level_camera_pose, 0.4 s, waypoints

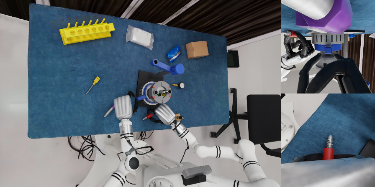R 490 956 -52, -51 83 -22, -54 -11 84, 19, tips -10 99 115, -28 115 144, -26 72 85, -38 80 64, -56 81 57. L 382 899 30, 91 26 33, -34 -2 94, 29, tips 24 95 112, 48 125 137, 41 79 83, 54 82 67, 68 86 54. Camera 967, 42 91 6, 91 -42 0
R623739237449583478446489584019t500500500i500500500m500500500r500500500l500500500 L596725258591526533466498594029t500500500i500500500m500500500r500500500l500500500

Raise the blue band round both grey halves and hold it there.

R623730237449583478446489584000 L596725257591526533466498594035
